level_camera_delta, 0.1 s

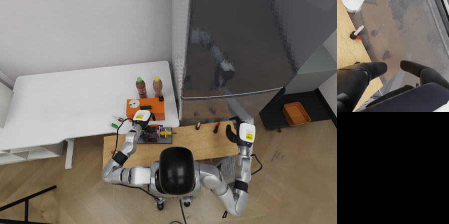R 326 900 404, -40 52 76, 33 -69 65, 23, tips -19 104 186, -19 140 195, -18 101 111, -37 101 107, -57 105 101. L -94 1004 446, 52 85 11, 1 -14 99, 37, tips 10 96 192, 12 148 197, 12 102 112, 31 108 109, 50 113 101. Camera 1120, -1 89 46, 100 1 0

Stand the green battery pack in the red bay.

R500500500500500500505t500500500i500500500m500500500r500500500 L500500500500500500511t500501500i500500500
